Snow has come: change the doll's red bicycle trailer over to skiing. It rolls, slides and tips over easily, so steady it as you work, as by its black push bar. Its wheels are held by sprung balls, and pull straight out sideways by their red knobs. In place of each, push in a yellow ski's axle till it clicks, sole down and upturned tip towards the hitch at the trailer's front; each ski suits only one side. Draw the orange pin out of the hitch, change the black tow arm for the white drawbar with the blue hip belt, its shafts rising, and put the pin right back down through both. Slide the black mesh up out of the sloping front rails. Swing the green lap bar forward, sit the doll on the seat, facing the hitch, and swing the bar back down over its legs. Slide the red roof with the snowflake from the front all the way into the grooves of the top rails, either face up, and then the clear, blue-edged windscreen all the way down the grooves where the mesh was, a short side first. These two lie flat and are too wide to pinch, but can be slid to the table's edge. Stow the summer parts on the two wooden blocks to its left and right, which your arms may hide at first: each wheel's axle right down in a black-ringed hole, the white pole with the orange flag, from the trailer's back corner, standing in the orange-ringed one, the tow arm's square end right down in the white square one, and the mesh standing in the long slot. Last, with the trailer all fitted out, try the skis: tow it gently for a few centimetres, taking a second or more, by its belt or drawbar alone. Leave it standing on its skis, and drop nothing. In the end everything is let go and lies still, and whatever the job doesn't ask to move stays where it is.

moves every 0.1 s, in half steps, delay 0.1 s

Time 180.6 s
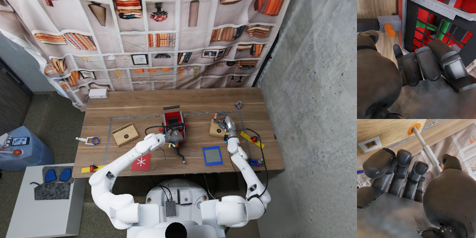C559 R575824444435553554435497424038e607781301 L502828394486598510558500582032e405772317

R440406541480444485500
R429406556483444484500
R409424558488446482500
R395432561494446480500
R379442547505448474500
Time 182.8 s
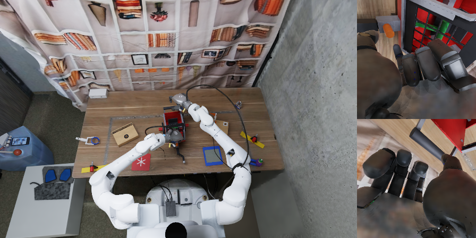C559 R494798454470593522516527405038e583762342 L502829395486598510557500582032e405772317

R483560504 L502556510
R490542502 L499538506
R496520498 L500516500
R498504499
hold
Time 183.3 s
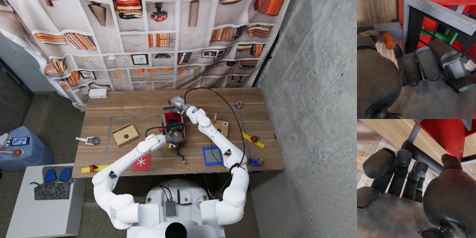C559 R492806455470593521516527405038e579764342 L502837397486599509558501582032e408774317

hold
R500502500500500500460 L501500498501500498467
R500502500500500500460 L501500498500500500467
R500502500498500499487 L498502499500500500490
R500502500498500499487 L497502501500500500490
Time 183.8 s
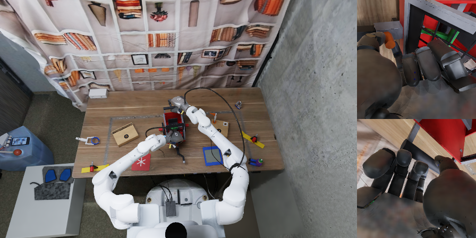C559 R492806455470593521516527405017e579764342 L503837396487599510558500581013e408774317

R500502500500500500487 L497502501500500500490
hold
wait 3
L498480499
L498458499
L500444500
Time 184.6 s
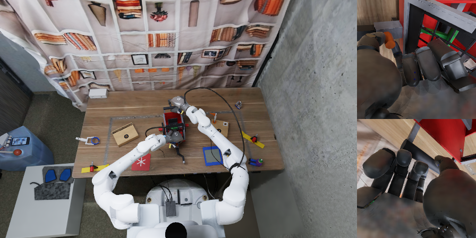C559 R492806455470593521516526405017e579764342 L503835396486599509558500581013e407774317

L501442503
L450454500502488501490
L394464502502474501490
L361478502501472503490
L365480504502478501490
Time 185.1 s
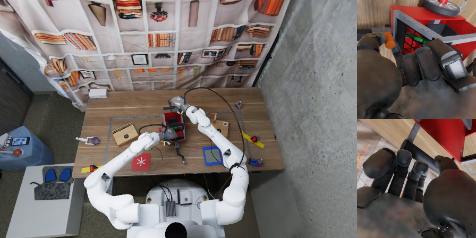C559 R492806455470593521516527405017e579764342 L489825396485599508549501587013e399769312

L367482514502482501490
L363486523501486503490
L364488525501488503490
L360490526502486501490
L360492526500486500490
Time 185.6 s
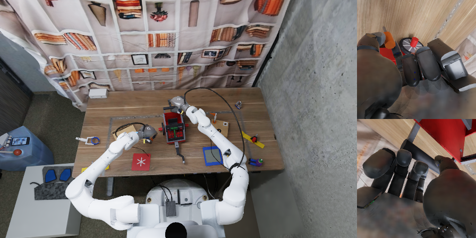C559 R492806455470593521516527405017e579764342 L457821400484599506538500593013e386757300

L360496526499486502490
L361502533501480503490
L362510535501474503490
L374532543499466502490e506518496
L386548550497460501490e515540506
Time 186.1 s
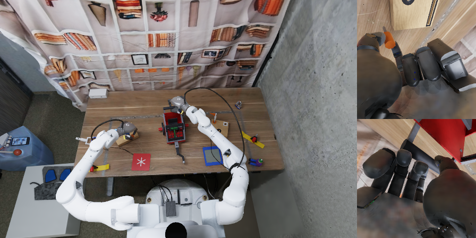C559 R492806455470593521516527405017e579764342 L424822408482598504521500598013e382750295

L427550542498466499490
L453542532498474499490
L482522516499488497490
L496510505
hold
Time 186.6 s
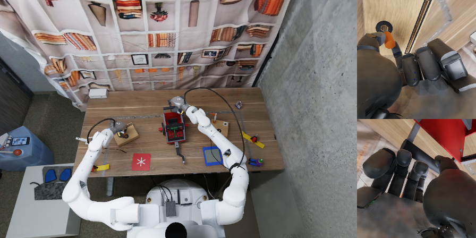C559 R492806455470593521516527405017e579764342 L409831415482598498500502600013e384756297

L503498503
L504498502
L504498502
L504498502
L504498502
L504498502
L504498502
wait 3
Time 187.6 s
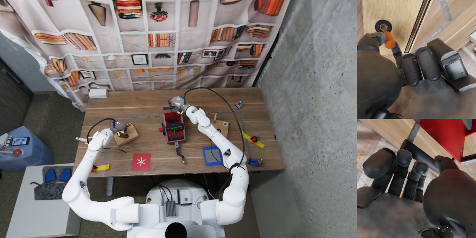C559 R492806455470593521516527405017e579764342 L410831415483598498500502600013e385757297

hold
L504500506
L509500510
L506502507
hold
L496502500
L496502500
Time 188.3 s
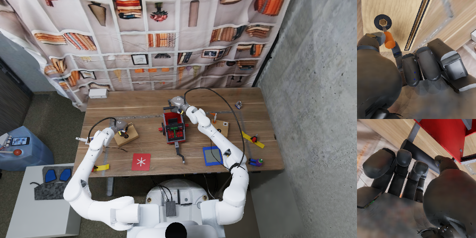C559 R492806455470593521516527405017e579764342 L411831417483599499501501600013e385757299

hold
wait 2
L501508498500502500490
L501516498
L501524498
L501526498
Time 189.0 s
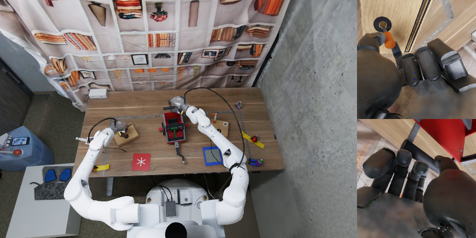C559 R492806455470593521516527405017e579764342 L411832417483598499501501600013e386758299

L501518498
L499508497
hold
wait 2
L500522500
L498542499500502500490
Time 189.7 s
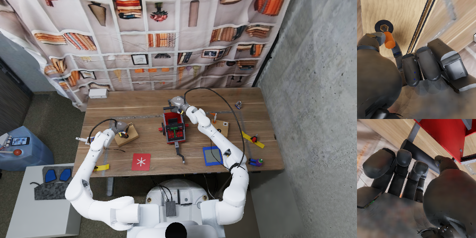C559 R492806455470593521516527405017e579764342 L411835417483598499501501600013e386759299

L502536496
L500516496
hold
hold
R500500500500500500530 L500500500500500500532
R500500500500500500530 L500500500500500500532
